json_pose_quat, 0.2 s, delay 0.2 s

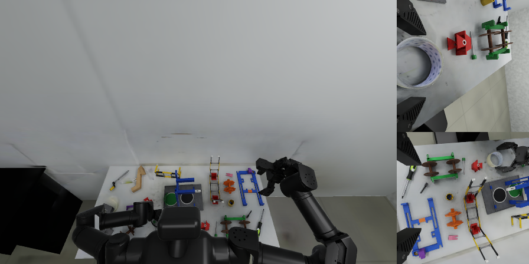R 307 -414 351, 5 27 -96, 98 -20 -1, 108. L 151 -22 19, -22 -74 -64, -96 29 0, 108. Camera -91 -56 1232, 67 -3 -74, -2 -100 2
{"right": {"position": [0.307, -0.414, 0.351], "rotation": [0.091, -0.769, -0.624, -0.106], "gripper": 0.108}, "left": {"position": [0.151, -0.022, 0.019], "rotation": [0.341, 0.541, -0.726, 0.254], "gripper": 0.108}}

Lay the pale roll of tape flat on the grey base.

{"left": {"position": [0.151, -0.022, 0.018], "rotation": [0.341, 0.542, -0.726, 0.253], "gripper": 0.068}}
